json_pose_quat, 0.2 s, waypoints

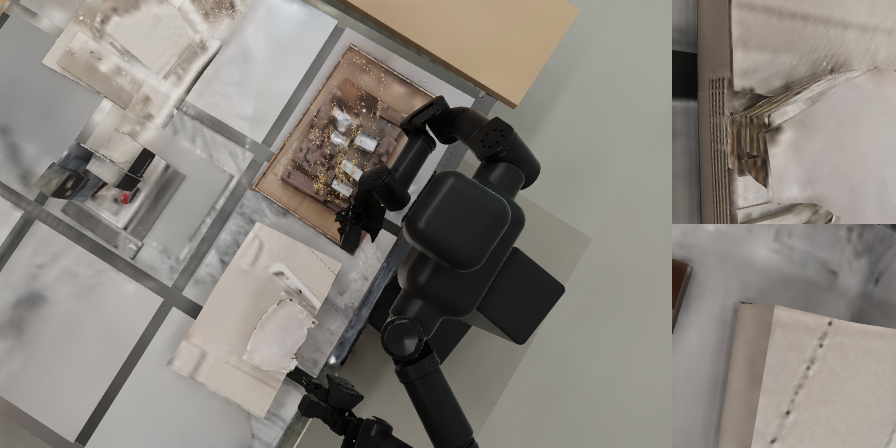R 220 88 88, -2 51 -86, 97 23 11, 0. L 73 525 121, 65 4 -76, 6 -100 0, 0. Camera 203 180 1386, 5 -9 -99, -84 -54 1
{"right": {"position": [0.220, 0.088, 0.088], "rotation": [0.170, -0.587, -0.765, -0.204], "gripper": 0.000}, "left": {"position": [0.073, 0.525, 0.121], "rotation": [0.010, -0.938, -0.026, -0.346], "gripper": 0.000}}

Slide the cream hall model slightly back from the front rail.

{"right": {"position": [0.216, 0.106, 0.079], "rotation": [0.169, -0.587, -0.765, -0.205]}, "left": {"position": [0.072, 0.524, 0.121], "rotation": [0.011, -0.938, -0.026, -0.346]}}
